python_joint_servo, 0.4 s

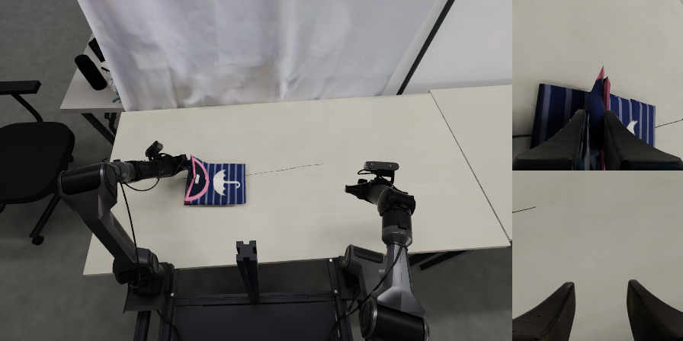R joints -18 45 -30 7 44 -12, 205 -359 171, 59 -12 -80, -19 -98 1, 37. L joints 12 110 -45 -89 41 76, 379 231 76, 49 -58 -65, 2 -74 67, 12. Camera -175 -18 939, 51 0 -86, -4 -100 -2
right.servo_j([-0.316, 0.778, -0.529, 0.118, 0.767, -0.205])
right.gripper.move(0.037)
left.servo_j([0.209, 1.924, -0.778, -1.552, 0.718, 1.328])
left.gripper.move(0.012)

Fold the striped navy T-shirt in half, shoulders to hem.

right.gripper.move(0.038)
left.servo_j([0.217, 1.915, -0.728, -1.615, 0.745, 1.412])
left.gripper.move(0.000)
